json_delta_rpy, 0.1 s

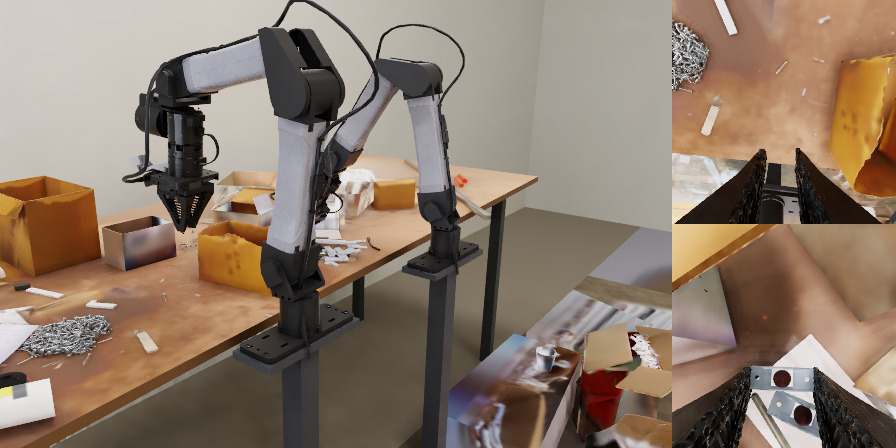R 385 -170 16, 57 0 -82, 0 -100 0, 50. L 250 248 157, 8 2 -100, 16 -99 -1, 26. Camera -580 854 454, 60 -74 -29, -78 -63 0

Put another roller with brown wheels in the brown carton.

{"right": {"position": {"x": -0.4, "y": -0.8, "z": 9.9}, "grip": 0.41}}
